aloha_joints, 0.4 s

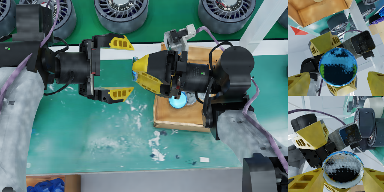R joints 2 87 30 57 -80 91, 287 3 219, 14 99 1, 0 1 -100, 45. L joints 1 85 68 -59 66 -80, 289 25 234, 12 -91 -40, 92 -5 39, 70. Camera 52 0 816, 30 -1 -96, -3 -100 0
[0.026, 1.490, 1.190, -1.021, 1.146, -1.401, 0.74, 0.033, 1.512, 0.531, 0.994, -1.395, 1.589, 0.48]

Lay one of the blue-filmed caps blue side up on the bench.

[0.026, 1.490, 1.191, -1.021, 1.146, -1.401, 0.74, 0.022, 1.491, 0.543, 0.990, -1.404, 1.549, 0.34]
